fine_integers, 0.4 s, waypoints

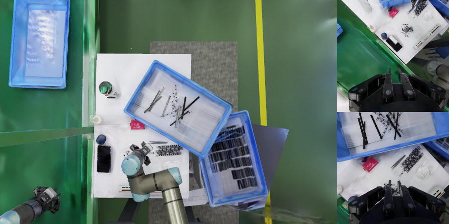R 530 68 153, 3 -4 -100, -71 -71 1, 23. L 369 440 349, 0 1 -100, -72 -70 0, 23. Camera 707 -73 1323, 4 0 -100, 0 -100 0
53015,6813,15335,28791,-11899,729,2255,36889,43952,34911,-28875,12208,74,2290

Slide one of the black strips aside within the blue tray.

63523,-7815,13886,31034,-4802,161,2256,36892,43952,34915,-28877,12209,76,2272
